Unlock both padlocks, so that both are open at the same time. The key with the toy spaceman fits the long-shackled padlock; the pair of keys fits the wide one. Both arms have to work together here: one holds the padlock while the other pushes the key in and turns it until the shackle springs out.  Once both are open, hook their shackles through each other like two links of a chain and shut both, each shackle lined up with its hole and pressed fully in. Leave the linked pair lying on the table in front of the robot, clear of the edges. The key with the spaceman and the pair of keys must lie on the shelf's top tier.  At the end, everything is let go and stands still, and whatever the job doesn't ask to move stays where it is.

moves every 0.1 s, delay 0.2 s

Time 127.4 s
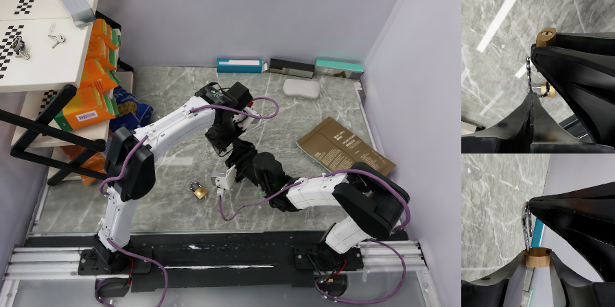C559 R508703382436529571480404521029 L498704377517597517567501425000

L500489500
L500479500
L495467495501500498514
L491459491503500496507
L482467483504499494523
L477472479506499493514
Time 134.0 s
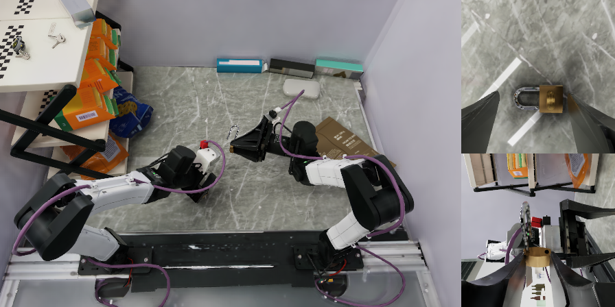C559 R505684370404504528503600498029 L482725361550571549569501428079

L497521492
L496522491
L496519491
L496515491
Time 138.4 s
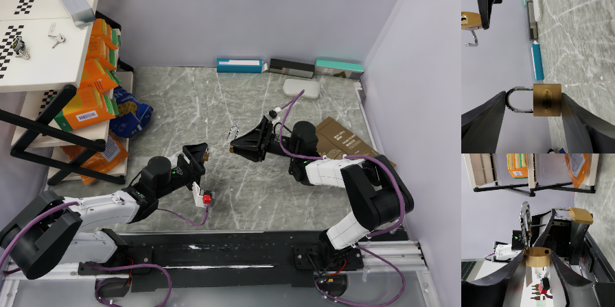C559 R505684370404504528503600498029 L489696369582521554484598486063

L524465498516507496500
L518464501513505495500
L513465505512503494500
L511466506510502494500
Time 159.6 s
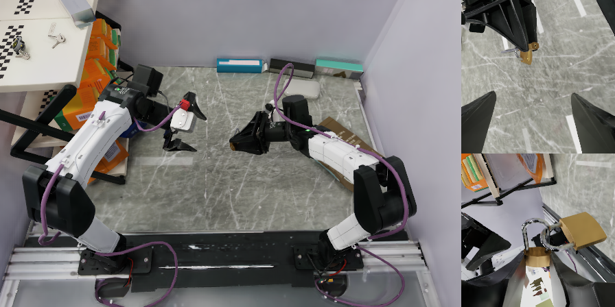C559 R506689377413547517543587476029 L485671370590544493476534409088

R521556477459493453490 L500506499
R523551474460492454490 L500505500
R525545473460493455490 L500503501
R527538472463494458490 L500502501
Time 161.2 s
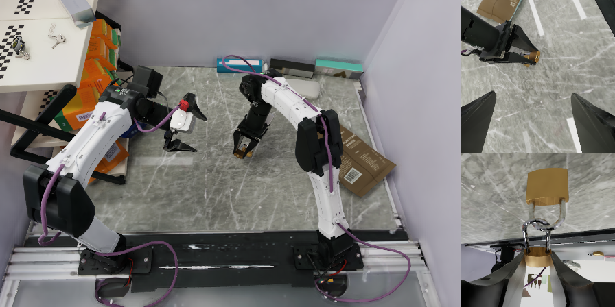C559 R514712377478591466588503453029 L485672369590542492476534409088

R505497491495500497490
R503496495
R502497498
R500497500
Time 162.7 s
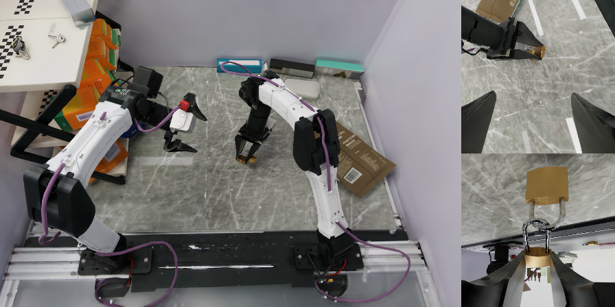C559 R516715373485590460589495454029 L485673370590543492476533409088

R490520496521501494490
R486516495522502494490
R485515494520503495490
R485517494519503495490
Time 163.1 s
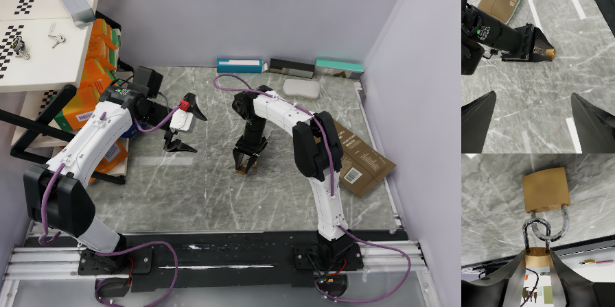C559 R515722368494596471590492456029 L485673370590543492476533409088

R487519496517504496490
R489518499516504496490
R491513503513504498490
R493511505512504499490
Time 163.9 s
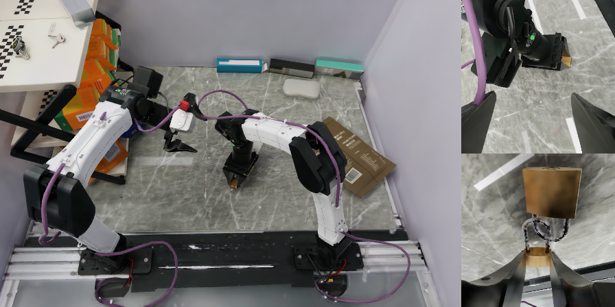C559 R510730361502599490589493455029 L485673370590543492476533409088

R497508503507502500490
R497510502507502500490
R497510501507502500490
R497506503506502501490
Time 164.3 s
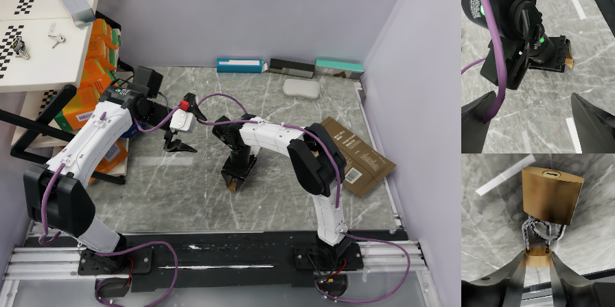C559 R509733360504600492589493455029 L485673370590543492476533409088

R498505503505502501490
R498504503504502501490
R499504503503502501490
R499504503503501501490
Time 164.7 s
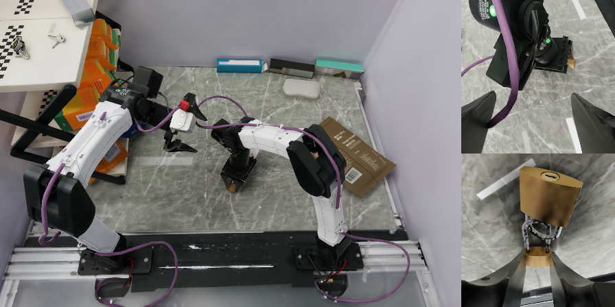C559 R509733360504600495589494454029 L485673370590543492476533409088

R499504503503501501490
R499504503503501501490
R499504503
R499503503502501500516
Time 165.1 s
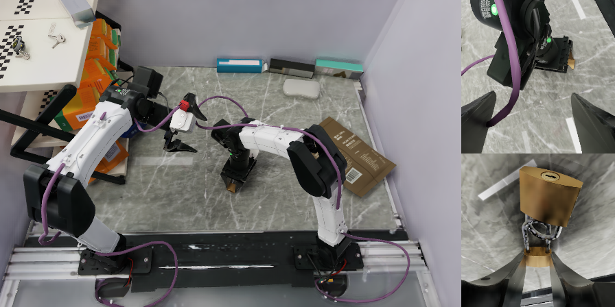C559 R509733360504600496588495454029 L485673370590543492476533409088

R499503503501500500516
R500503503501500500515
R501502501
R503501499
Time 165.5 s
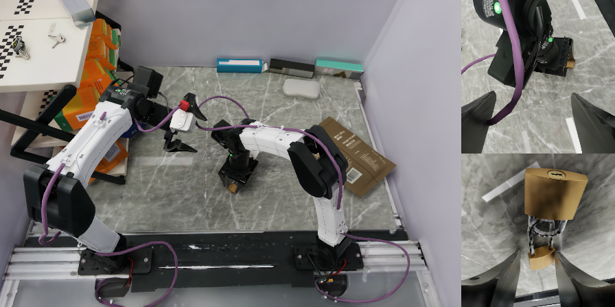C559 R508734361502600498588497453044 L485673369590543492476533409088

R503501498
R503501498
R502501498
R502501498
R502491499
R502481499
R508468505502502497500
R511455513507504495500
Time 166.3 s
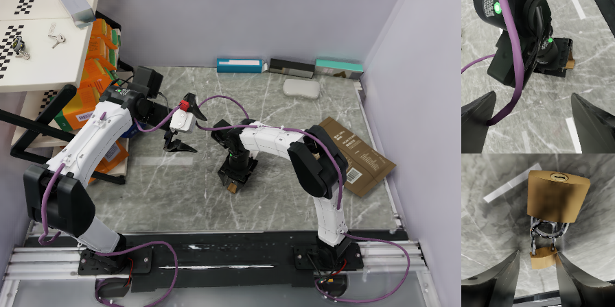C559 R509734360503600498588496453044 L485673369590543492476533409088

R522445525514508491500
R533437533520511488500
R542438539523514485500
R547442541524515483500
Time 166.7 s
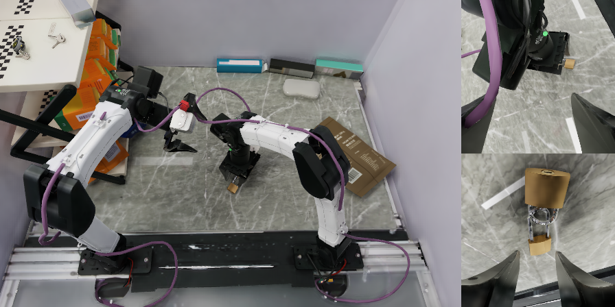C559 R511723365510599506586494450044 L485673369590543492476533409088

R544451536522514484500
R540457531520513485500
R532464523516510488500
R526468519514508492500
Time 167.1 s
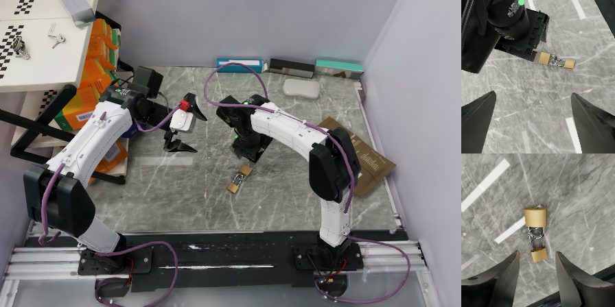C559 R522711376526594523579493439044 L485673369590543492476533409088

R518474514510506495500
R513479509508504498500
R508482507506503499500
R506484506505502500500
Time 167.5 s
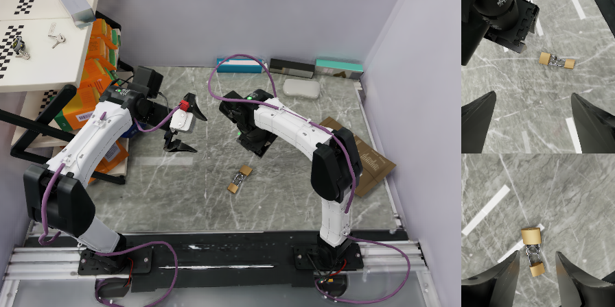C559 R527707379534590528575492434044 L485673369590543492476533409088

R505484505505502501500
R504484506505502501500
R503485505505502501500
R502489504503501501500
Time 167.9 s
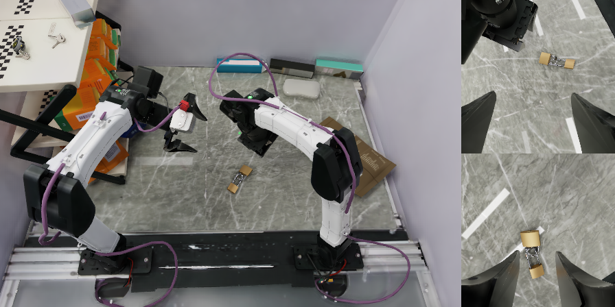C559 R528706380535589530575493434044 L485673369590543492476533409088

R502495501
hold
R500503500
R499503500
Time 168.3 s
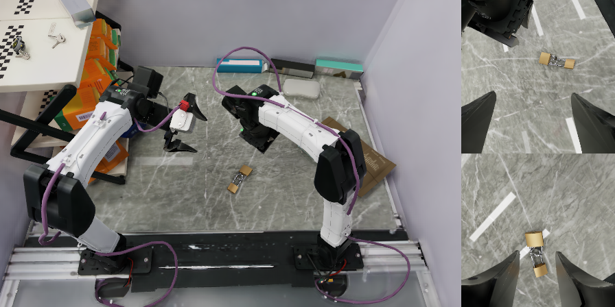C559 R528702381534588532574496433044 L485673369590543492476533409088

R499503500
R499503500
R499503500
R499503499
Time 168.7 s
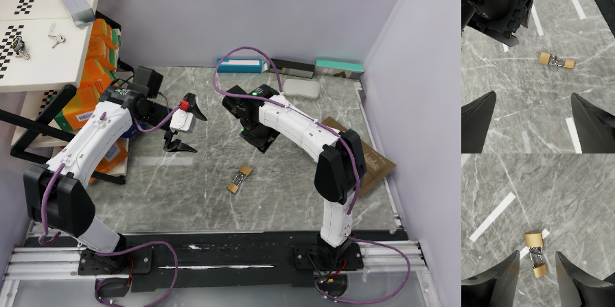C559 R528702381534588532574496433044 L485673369590543492476533409088

R499503500
R499503500
R499502500
R499502500
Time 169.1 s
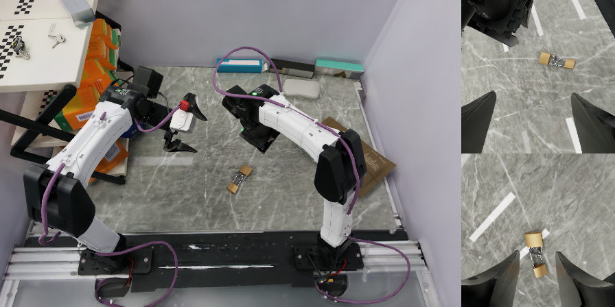C559 R528702381534588532574496433044 L485673369590543492476533409088

R499502500
R499502500
R499502500
R499502500
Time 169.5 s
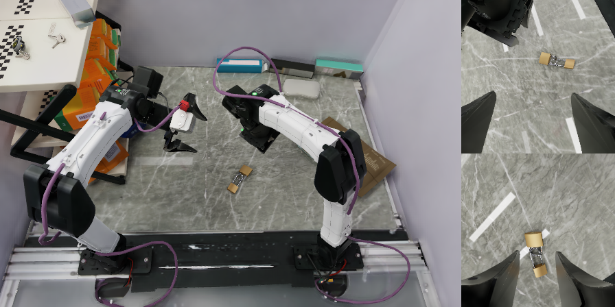C559 R528702381534588532574496433044 L485673369590543492476533409088

R499502500
R500502499
R500502499
done
